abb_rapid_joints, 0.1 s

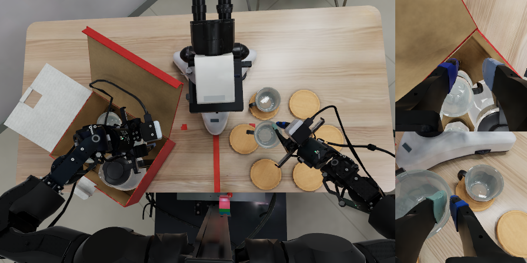R joints 12 67 -61 90 44 8 22, 271 -160 133, 61 59 -53, 71 -70 4, 6. L joints -41 -73 65 105 -46 -35 33, 232 177 163, 14 -41 -90, -97 -24 -4, 27. Camera 143 -4 926, 14 7 -99, 1 -100 -7
T_ROB_R: MoveAbsJ [11.8,67.3,-60.8,89.7,44.4,7.7,21.6], vmax, fine, tool0;
T_ROB_R: g_MoveTo 5.6;
T_ROB_L: MoveAbsJ [-40.8,-73.5,65.4,105.3,-45.6,-35.3,32.6], vmax, fine, tool0;
T_ROB_L: g_MoveTo 27.3;

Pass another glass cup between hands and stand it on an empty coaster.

T_ROB_R: MoveAbsJ [10.4,67.8,-59.9,86.6,48.1,6.4,23.1], vmax, fine, tool0;
T_ROB_R: g_MoveTo 0.0;
T_ROB_L: MoveAbsJ [-39.4,-74.8,65.2,100.2,-45.3,-35.3,27.9], vmax, fine, tool0;
T_ROB_L: g_MoveTo 26.8;
